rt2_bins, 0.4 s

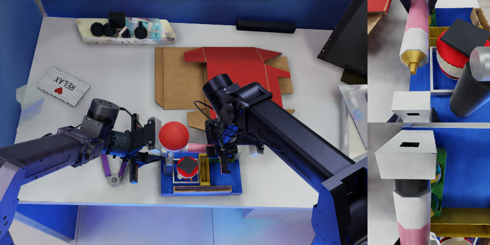R 313 -108 79, 0 17 -99, -100 -2 0, 21. L 310 14 52, 2 -86 -51, -100 -3 0, 24. Camera 6 4 868, 43 -5 -90, -1 -100 5

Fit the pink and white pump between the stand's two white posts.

0 128 131 124 112 129 128 255 128 128 128 128 128 128 227
